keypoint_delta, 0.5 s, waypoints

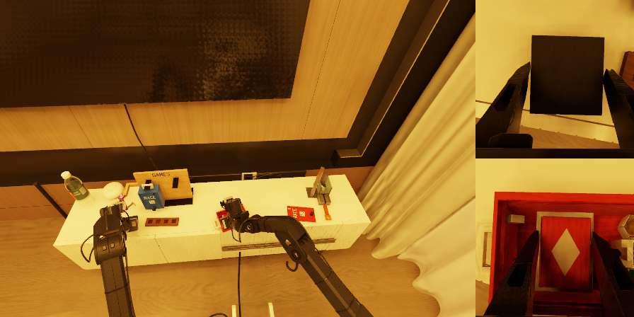R -25 936 547, -27 74 62, 92 1 38, 42. L -470 924 506, -15 76 63, 97 0 23, 61. Camera 965, 1 71 71, 100 -1 0

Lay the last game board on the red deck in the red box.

R502473498487499495514499507 L583491502484498498514498506
